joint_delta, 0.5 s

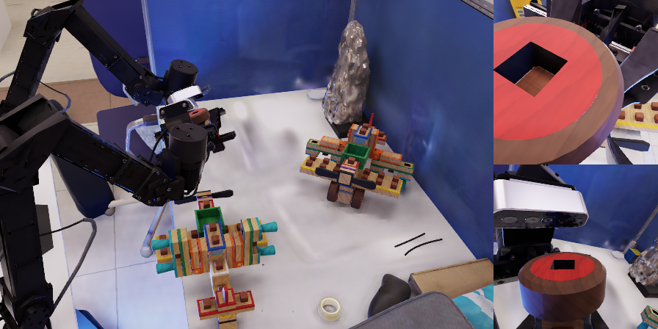R joints 17 98 47 44 -42 -28, 395 -48 190, 47 87 -11, 84 -41 37, 31. L joints -23 119 71 32 58 25, 397 -48 149, 8 -99 -13, -99 -6 -13, 66. Camera 161 -819 740, 31 71 -63, 92 -40 0

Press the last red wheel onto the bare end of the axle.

R499504501492495500469 L508493491512508506501
